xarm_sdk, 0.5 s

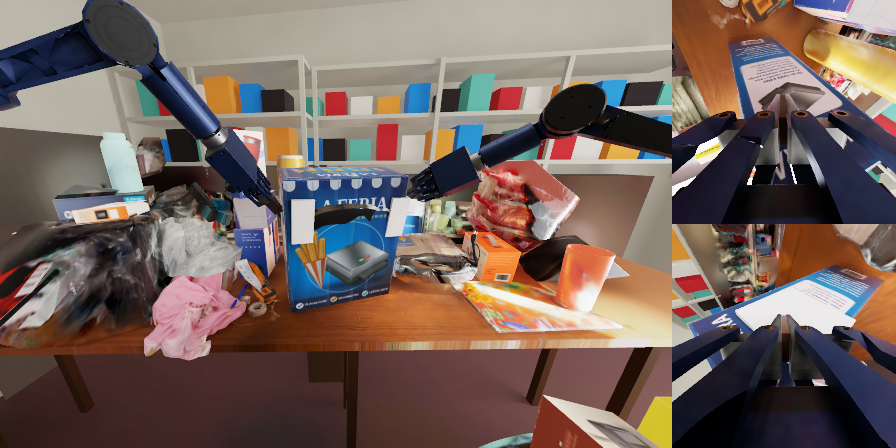R 590 -191 300, 53 68 -51, -54 -19 -82, 0. L 498 130 298, 57 -34 -75, 82 23 52, 0. Base. Camera 2 1 401, 96 -2 -28, -2 -100 -1
right.set_servo_cartesian([590.0, -190.6, 300.2, -121.8, 15.2, -47.4])
right.set_gripper_position(0)
left.set_servo_cartesian([498.0, 130.4, 297.6, 145.1, 23.9, 89.6])
left.set_gripper_position(0)
base.move(0.0, 0.0, 0.0)

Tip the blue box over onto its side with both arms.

right.set_servo_cartesian([565.6, -198.3, 299.9, -123.9, 16.3, -48.0])
left.set_servo_cartesian([474.4, 122.9, 297.4, 147.1, 24.4, 90.1])
base.move(0.0, 0.0, 0.1)
